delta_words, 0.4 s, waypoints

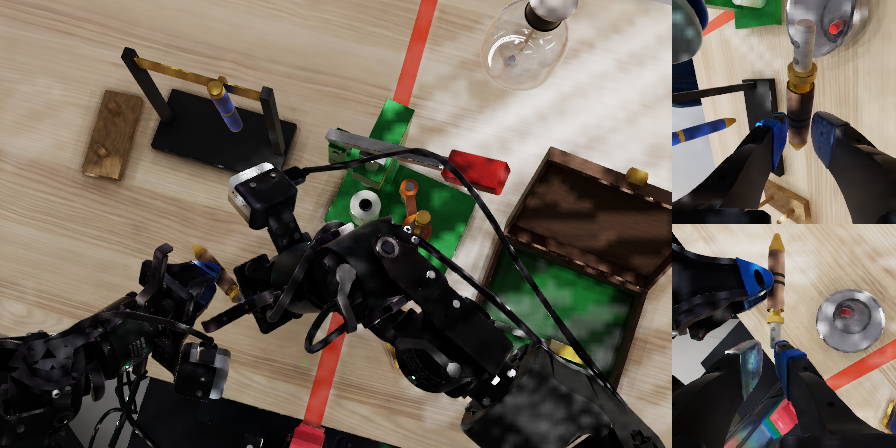R -77 670 91, -50 87 5, 77 41 49, 8. L -126 724 107, 54 65 53, -28 74 -62, 15. Camera 818, 0 98 22, 100 0 0

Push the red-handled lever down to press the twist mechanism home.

R right 9 up 54 away 28 tipaway 10 cw 3 tipright 4 close 8 L right 15 up 3 away 12 tipnear 4 ccw 2 tipright 10 close 15
